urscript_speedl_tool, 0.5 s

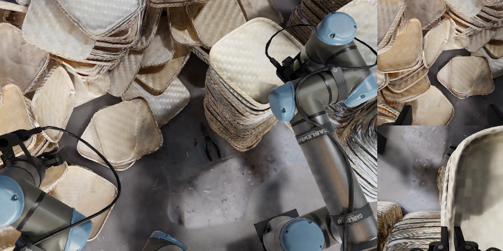R 301 987 415, -6 100 -2, -64 -2 77, 10. L -358 865 183, -18 88 45, 94 1 35, 87. Camera 1541, 0 96 29, 100 0 0

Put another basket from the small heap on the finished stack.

speedl(in_tool([0.000, 0.000, 0.000, -0.01, 0.00, 0.00]), a=5) # right
rq_move(144) # right
speedl(in_tool([0.000, 0.000, 0.000, 0.00, 0.00, 0.00]), a=5) # left
rq_move(1) # left
